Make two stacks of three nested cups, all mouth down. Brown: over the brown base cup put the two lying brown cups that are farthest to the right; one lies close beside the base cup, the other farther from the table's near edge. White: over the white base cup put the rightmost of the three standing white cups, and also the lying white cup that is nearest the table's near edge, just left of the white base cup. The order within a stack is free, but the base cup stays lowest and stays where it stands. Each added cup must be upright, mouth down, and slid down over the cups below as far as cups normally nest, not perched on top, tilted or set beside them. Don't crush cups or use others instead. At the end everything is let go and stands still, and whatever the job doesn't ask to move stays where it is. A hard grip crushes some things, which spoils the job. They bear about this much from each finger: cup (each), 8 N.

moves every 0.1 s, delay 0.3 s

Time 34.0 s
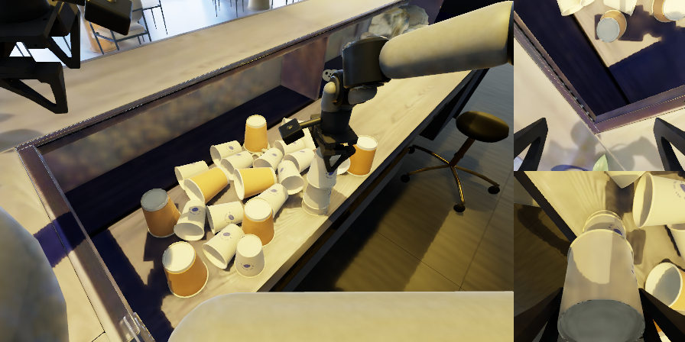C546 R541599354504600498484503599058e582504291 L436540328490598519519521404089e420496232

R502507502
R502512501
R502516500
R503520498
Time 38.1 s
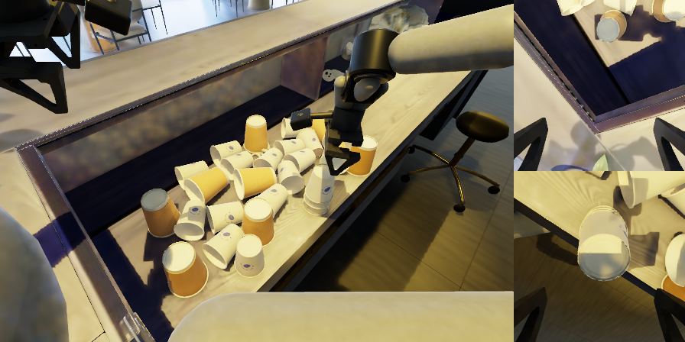C546 R546597354497600498522503598087e586507291 L436540328490598519519521404089e420496232

R515494506500519505500
R513497510500519505500
R512499512499519504500
R506502516498519504500
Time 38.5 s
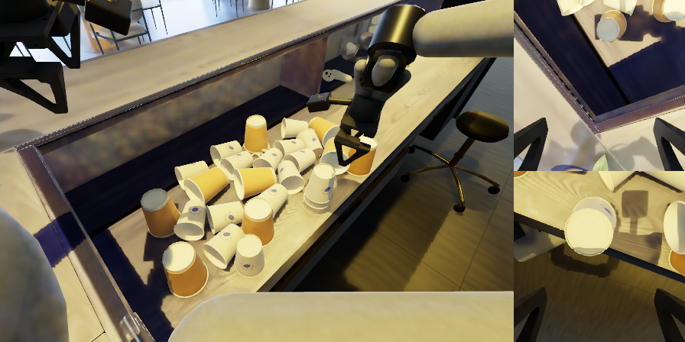C546 R552592355492600500545504589087e590507289 L436540328490598519519521404089e420496232

R501504518498518504500
R495508521498517505500
R493511522498518505500
R492514519497518505500e481516517
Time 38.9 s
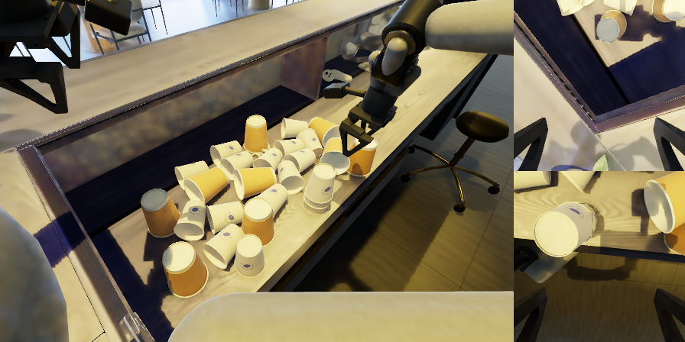C546 R557592361487599502568507573087e590511291 L436540328490598519519521404089e420496232

R489516516497517505500e480514516
R491508510499510503500
R491509506499508503500
R492509507499511504500
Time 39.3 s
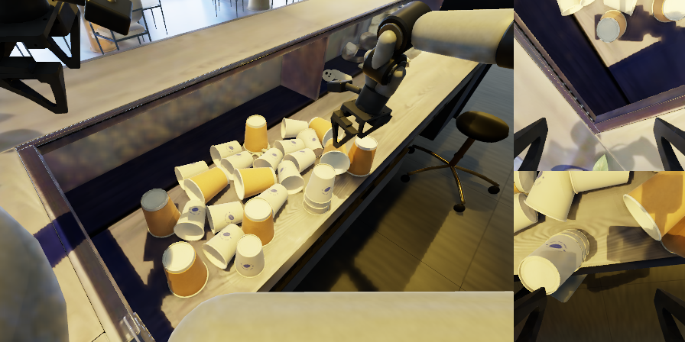C546 R556597370482598504584513553087e585518298 L436540328490598519519521404089e420496232

R493511507498511504500
R494508503499506503500
R493505503500505502500
R495504503500506502500e494500502
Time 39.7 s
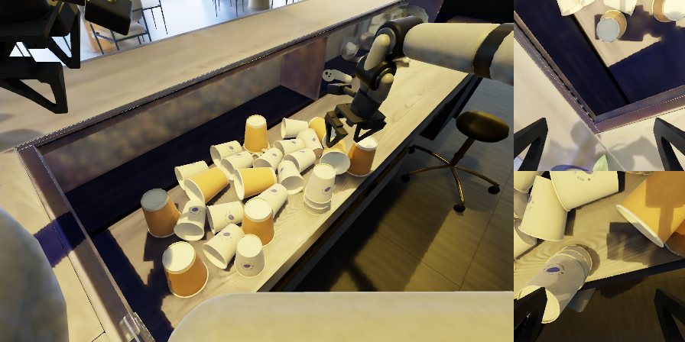C546 R555601373480598505590516540087e581522301 L436540328490598519519521404089e420496232

R495505503500506503500e493501502
R497505502500505502500
R495503504500505502500
R495505504500505501500
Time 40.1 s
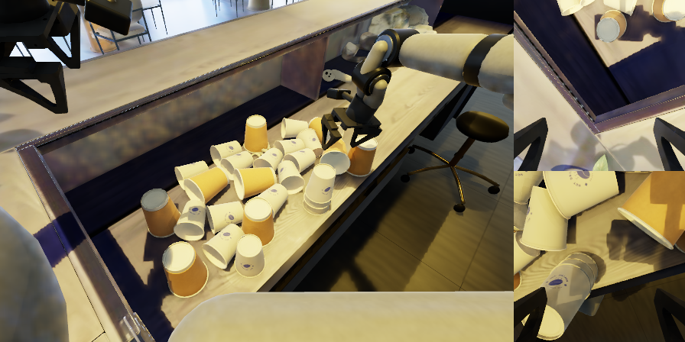C546 R553605373478597505593519532087e579524302 L436540328490598519519521404089e420496232

R495504502500503502500
R496501501
R498498502
R497498502
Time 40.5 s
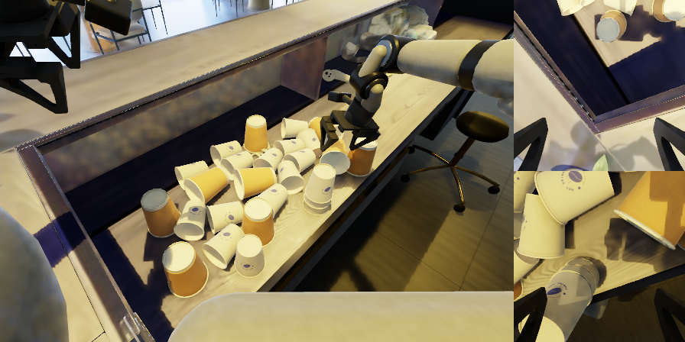C546 R553607374478597506594520526087e578525303 L436540328490598519519521404089e420496232

R497498501
R498498501
R498498501
R498499501
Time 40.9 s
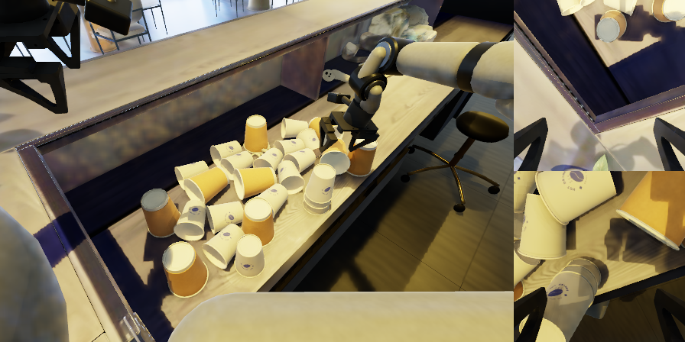C546 R552607374477597506594520526087e578526303 L436540328490598519519521404089e420496232

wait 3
B504497502
B508494504
B511490505
B514487506
B514486507
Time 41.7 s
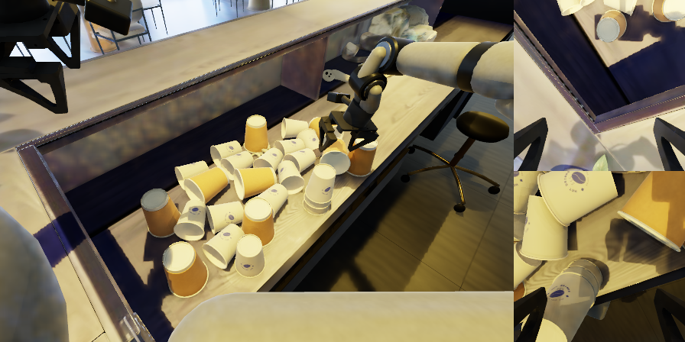C546 R552607374477597506594521526087e578526303 L436540329490598519520521404089e420496232

B514486507
B514486507
B514486507
B514486507
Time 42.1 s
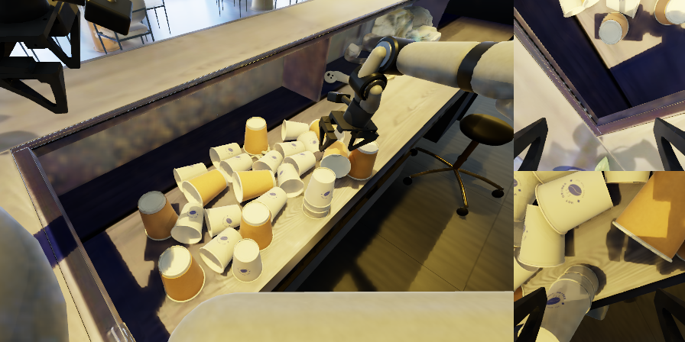C546 R552611376477597506594521526087e578530305 L437544330490598519520521404089e421500234

B514486507
B514486507
B514486506
B515486506
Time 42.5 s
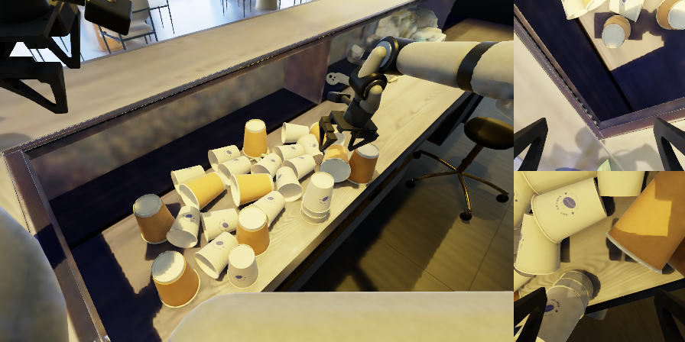C546 R551609377477597506594521526087e577528306 L436542332490598519519521404089e419498236

B515486507
B515486507
B514486507
B514486507
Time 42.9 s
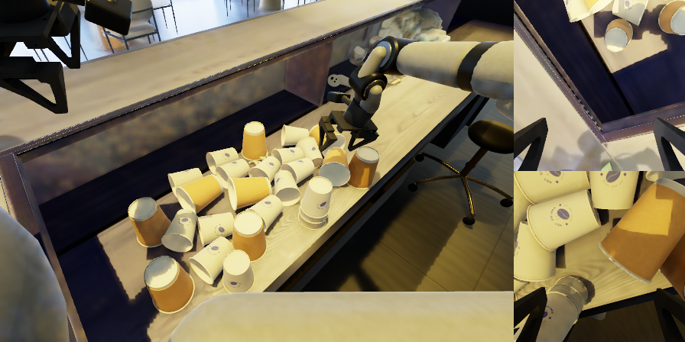C545 R552609376477597507594521525087e578528305 L437542331490598519519521404089e420498235

B514486507
B514486507
B514486507
B514486507
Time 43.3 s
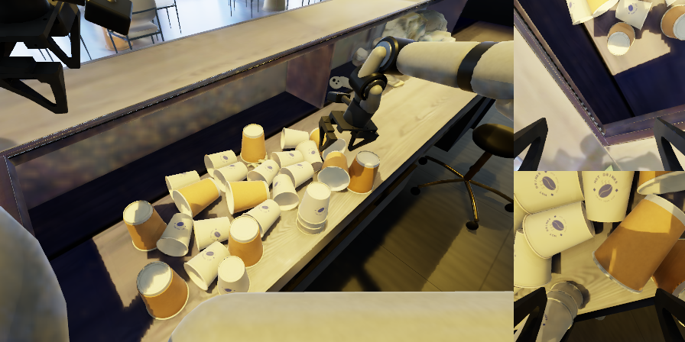C546 R550609376477597506594521527087e577528305 L435542330490598519520521404089e420498233

B514486506
B514486506
B514486507
B514486507
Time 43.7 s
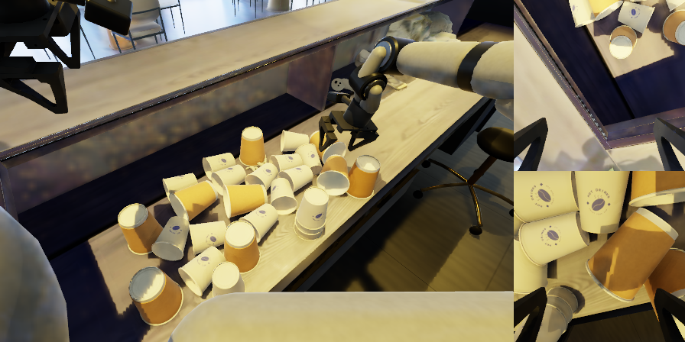C546 R552609375477597507594521526087e578527304 L437541330490598519519521404089e420497234

B514486507
B514486507
B514486507
B514486507
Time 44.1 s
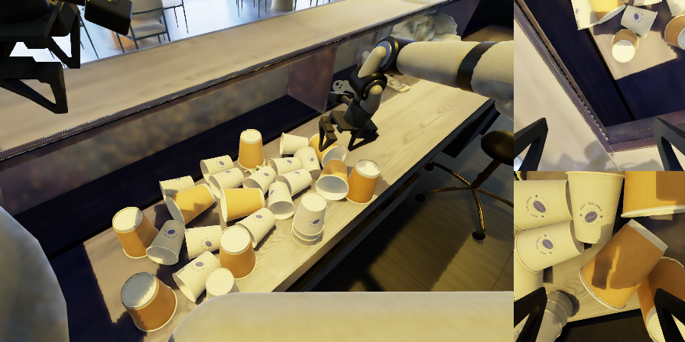C545 R550607381477597506594521526087e576526310 L435540335490598519519521404089e419496239

B514486507
B514486506
B514486506
B514486507
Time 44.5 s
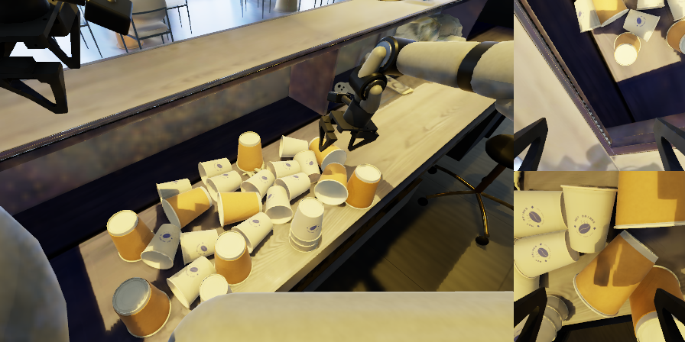C546 R549610377477597506594521526087e575529306 L434543331490598519520521404089e418499234

B514486507
B514486507
B514486507
B514486507
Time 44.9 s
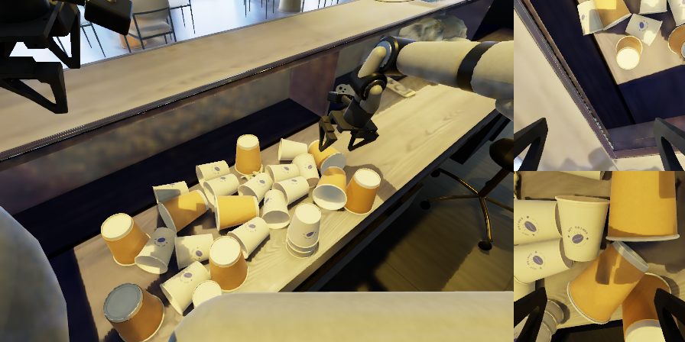C546 R552607377477597506594521526087e578526306 L436540331490598519520521404089e420496235

B514486507
B514486507
B514486507
B514486506
